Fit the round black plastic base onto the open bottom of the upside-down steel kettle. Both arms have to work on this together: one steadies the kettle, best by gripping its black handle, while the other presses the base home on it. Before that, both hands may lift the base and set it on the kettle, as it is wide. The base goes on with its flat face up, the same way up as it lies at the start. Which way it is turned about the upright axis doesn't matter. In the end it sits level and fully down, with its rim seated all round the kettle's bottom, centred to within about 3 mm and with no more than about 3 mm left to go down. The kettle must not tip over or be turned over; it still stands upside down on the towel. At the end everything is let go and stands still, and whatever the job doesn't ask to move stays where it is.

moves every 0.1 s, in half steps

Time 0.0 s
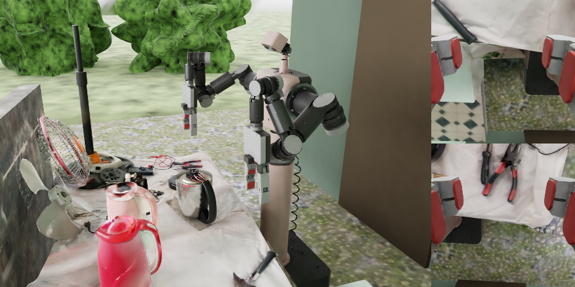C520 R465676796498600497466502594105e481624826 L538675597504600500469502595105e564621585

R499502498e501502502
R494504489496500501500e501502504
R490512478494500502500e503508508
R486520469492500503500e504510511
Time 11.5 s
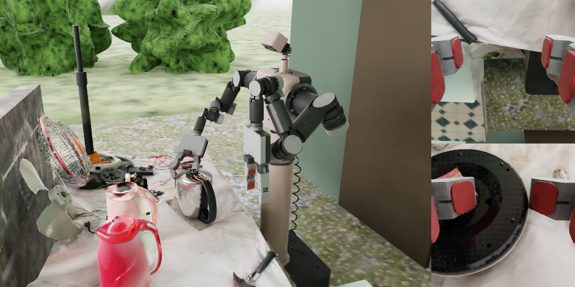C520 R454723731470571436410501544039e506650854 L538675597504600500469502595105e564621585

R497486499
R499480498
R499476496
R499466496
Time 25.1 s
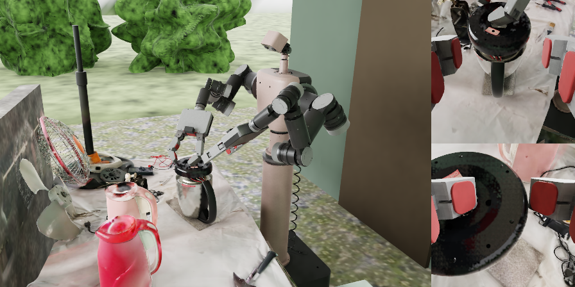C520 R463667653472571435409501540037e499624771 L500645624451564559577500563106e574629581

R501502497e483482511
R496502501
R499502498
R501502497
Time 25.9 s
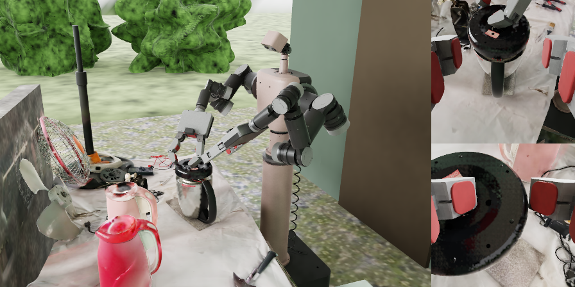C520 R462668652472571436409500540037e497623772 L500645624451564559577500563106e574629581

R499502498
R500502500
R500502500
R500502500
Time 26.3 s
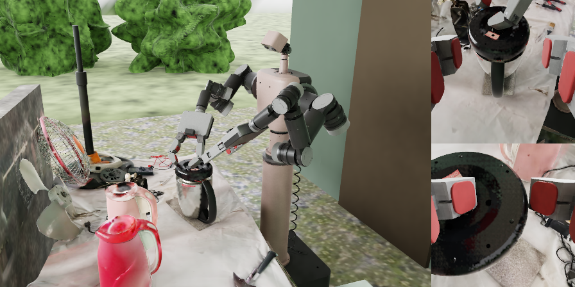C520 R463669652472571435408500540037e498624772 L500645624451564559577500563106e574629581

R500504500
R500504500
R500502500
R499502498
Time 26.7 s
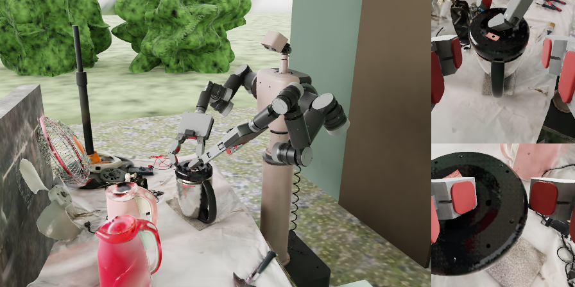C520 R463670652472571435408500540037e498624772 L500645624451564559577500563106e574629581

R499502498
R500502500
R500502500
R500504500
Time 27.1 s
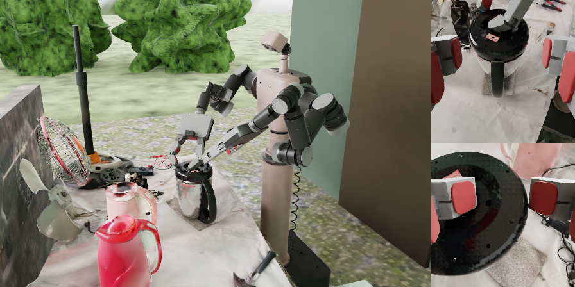C520 R463671652472571435409500540037e498625772 L500645624451564559577500563106e574629581

R500504500
R500502500
hold
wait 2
R501496502
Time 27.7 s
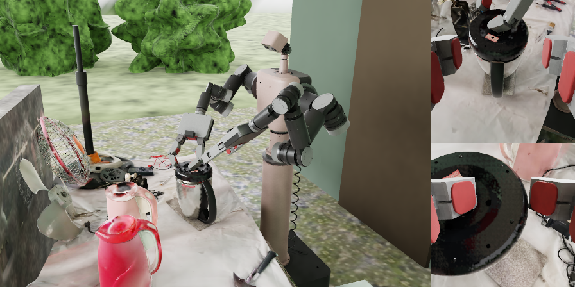C520 R462671652472570435409500540037e498625773 L500645624451564559577500563106e574629581

R499494503
R498496501
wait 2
R501494502
R501490504
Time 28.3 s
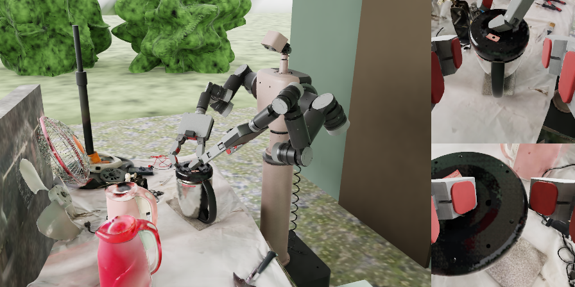C520 R463671653472571435408501540037e498625773 L500645624451564559577500563106e574629581

R501492504500500500540
R501496504500500500540
R501496502500500500528
R500494500500500500507
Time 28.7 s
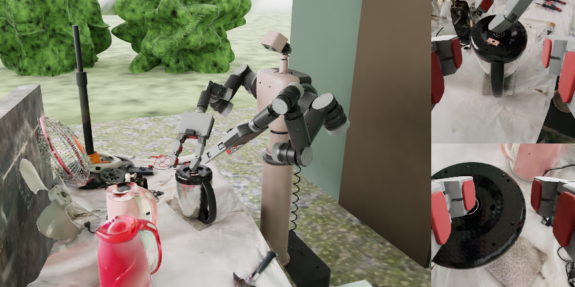C520 R463670653472571435408501540074e497625773 L500645624451564559577500563106e574629581

R500496500
R500494500
R498488501500500500512
R498480501500500500511
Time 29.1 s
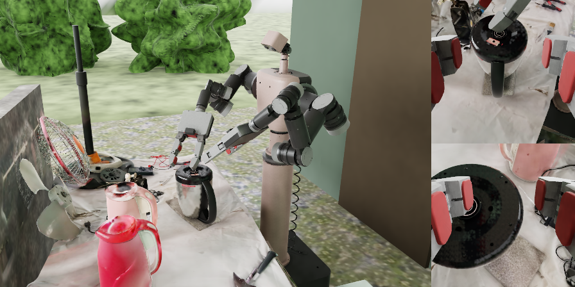C520 R463668654472571435408501540084e497624773 L500645624451564559577500563106e574629581

R500478500500500500524
R500478500500500500521
R500486500500500500506
R499496498
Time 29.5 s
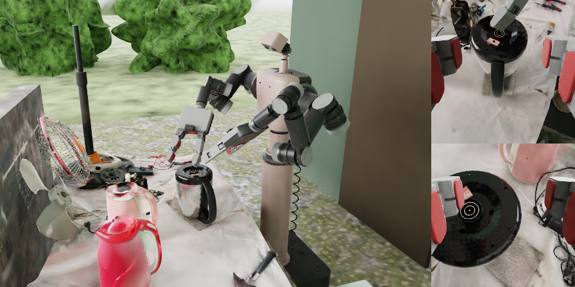C520 R463665654472571435409501540106e497621772 L500645624451564559577500563106e574629581

hold
hold
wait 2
R509504497e506514498
R530514489497498503500e521540492
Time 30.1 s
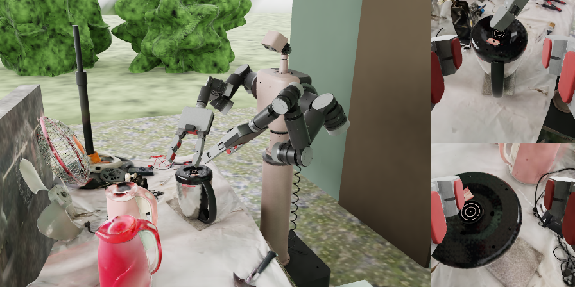C520 R464665653471570435408500540106e499623771 L500645624451564559577500563106e574629581

R553520481491498503500e539566490
R562516477489500500500e551572488
R553506483489502500500e553558487
R534498489491502499500e536540493
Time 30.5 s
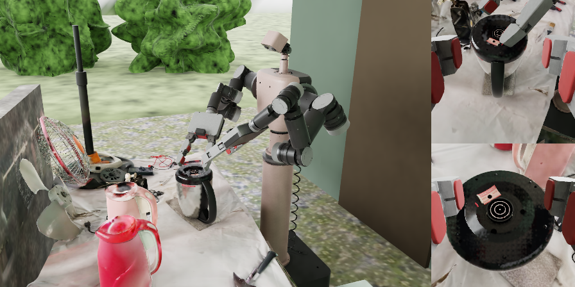C520 R474667649470565430409502541106e507636769 L500645624451564559577500563106e574629581

R514500497e514516497
hold
hold
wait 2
L497504503e499504503
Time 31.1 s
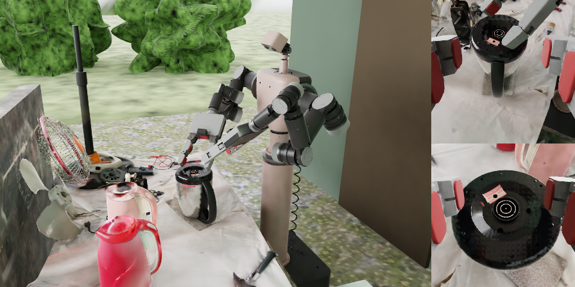C520 R476667649470564430409503541106e509637769 L500645624451564559577500563106e574630582

L490520508503502501500e503518508
L481542511508506504500e507538514
L476562515510506505500e513554523
L474580516509504507500e519564529
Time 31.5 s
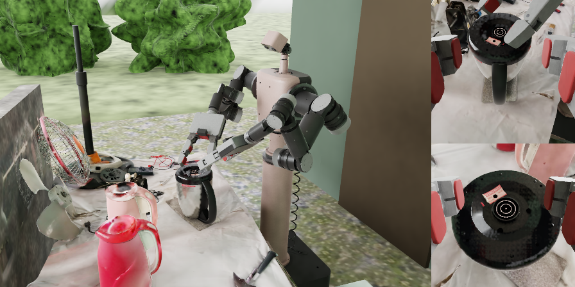C520 R476667649470564430409503541106e509637769 L495655626451559564580501560106e576638585

L475598513509502507500e525570533
L483610511508500505500e531568538
L492616507506500504500e533562537
L500614504e534554534
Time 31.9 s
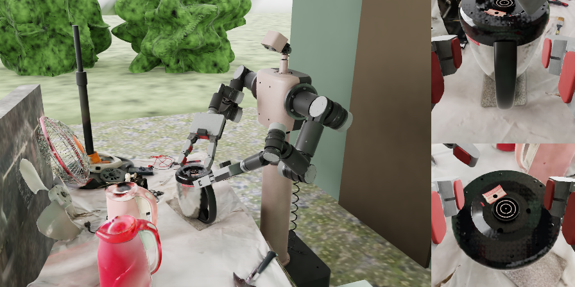C520 R476667649470564430409503541106e509637769 L491679628449554567580503559106e582652593

L506602504503498501500e533544532
L510580505e529536528
L510550503500498500500e519520516
L504520500e508508505
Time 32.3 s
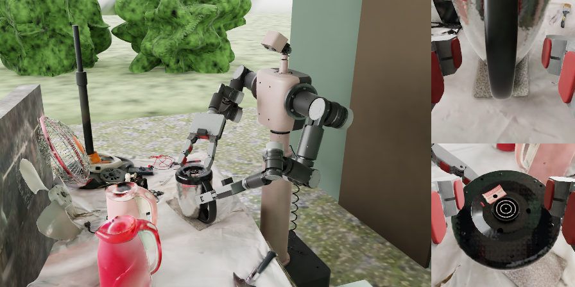C520 R476667649470564430409503541106e509637769 L493693628448553567580502561106e588658597

L500504500
hold
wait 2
R502502499 L500500500500500500460
R502506499 L500500500500500500460
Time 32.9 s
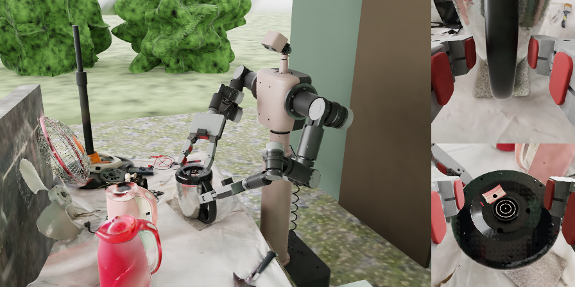C520 R476667649470565430409502541106e509637769 L493693628447553567579503561067e588658598

R500506500 L500500500500500500490
R498504501e480492509 L500500500500500500495
Re478488510 L499500498500500500505
R496504501 L499500498500500500475
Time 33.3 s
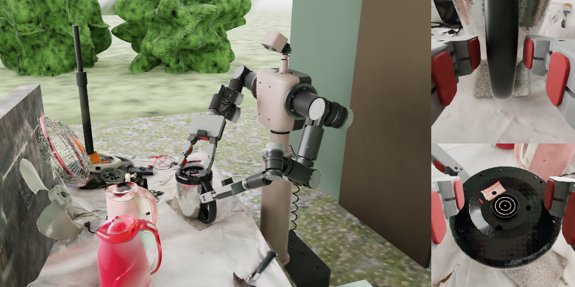C520 R475668649470565430409503541106e507637770 L493693628447553567579503561051e588658598

R500504500 L500500500500500500475
R500504500
R500506500
R500506500
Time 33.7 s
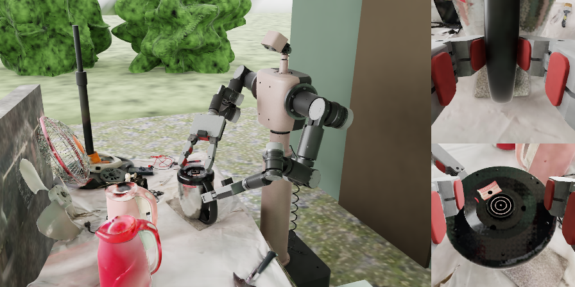C520 R476669649470564429409503541106e506637771 L493693628447553567579503561036e588658598

R500504500
R501504502
R501506502
R500506500
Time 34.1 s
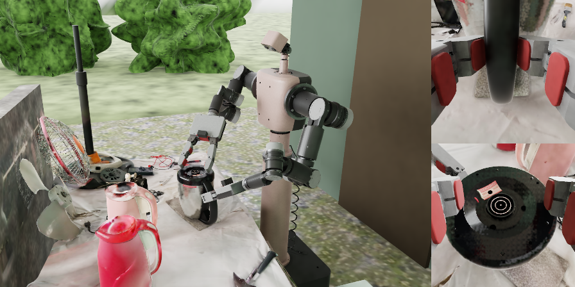C520 R476669648470564429409502540106e507638771 L493693628447553567579503561036e588658598

R500506500
R498506501
R498506501
R500508500
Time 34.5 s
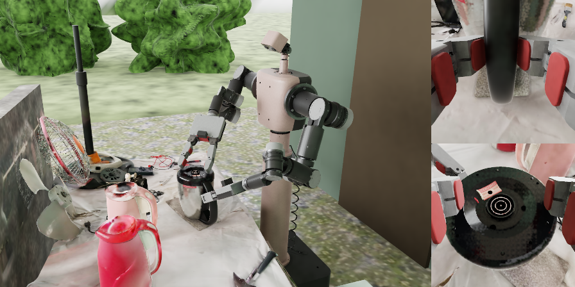C520 R476669648470563429409502540106e507638771 L492694628447553566579502561036e588658598

R500500500
R500500500
hold
hold
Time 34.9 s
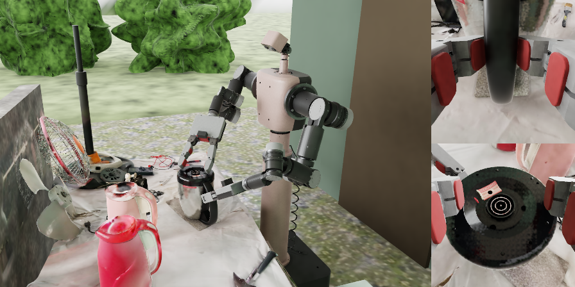C520 R476669648470564429409502540106e507638771 L493694628447553567579502561036e588658598

R500498500 L500498500500500500540
R500496500 L500494500500500500540
R501492502 L500490500500500500540
R501488502 L501488497500500500531
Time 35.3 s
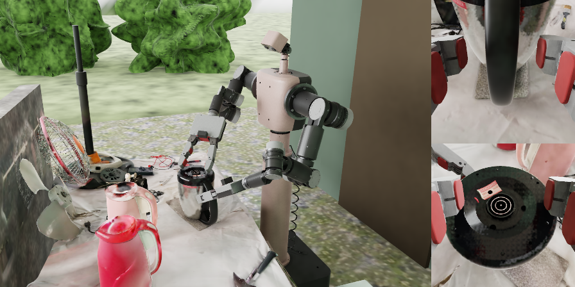C520 R476669649470564429409502540106e507637771 L492692629447553567579502561098e587658597

R503474509 L507474491500500500511
R506460517 L512460485
R512446526 L516448475
R515436535 L522438468
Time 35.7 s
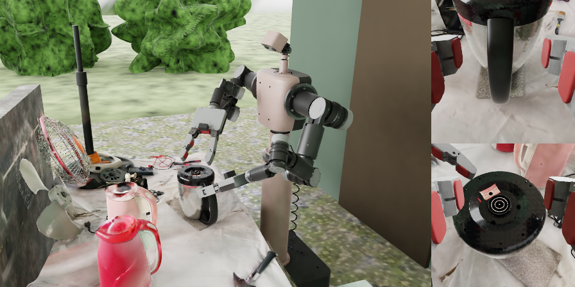C520 R477660654470565430409502541106e505634770 L496682625448552567580502560105e587655593

R516438531e478472504 L521440469
R514446527e476470505 L517448472
R504470516 L509472484
R501492502 L500494496
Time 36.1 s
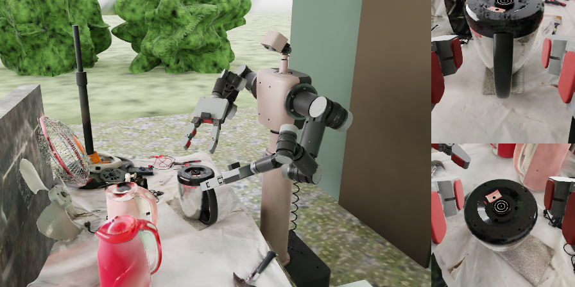C520 R480651658470564429409502541106e502630770 L499674620447553567579503561106e587650589

hold
hold
hold
hold
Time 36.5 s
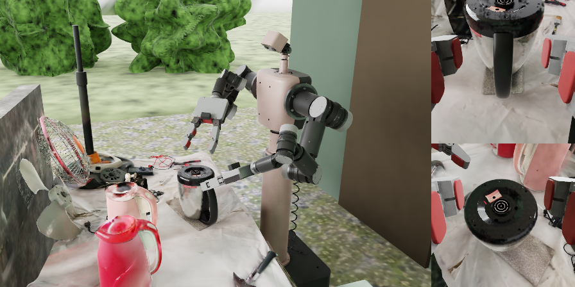C520 R480651658470564429409502541106e502630770 L499674620447553567579503561106e587650589

hold
hold
hold
hold
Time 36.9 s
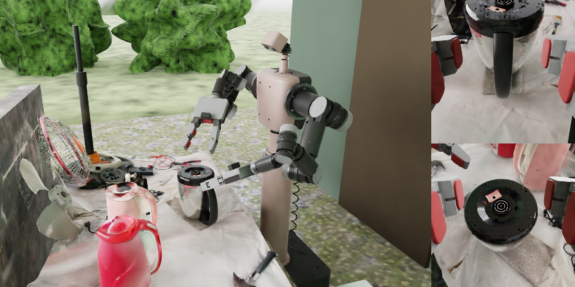C520 R480651658470564429409502541106e502630770 L499674620447553567579503561106e587650589

hold
hold
hold
hold
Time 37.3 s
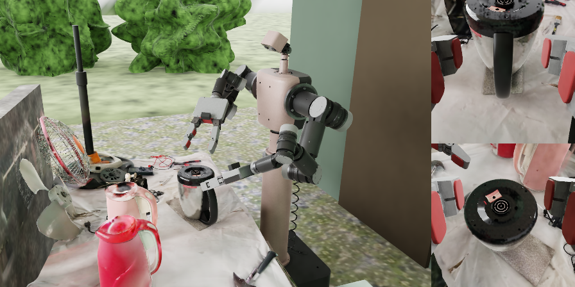C520 R480651658470564429409502541106e502630770 L499674620447553567579503561106e587650589

done
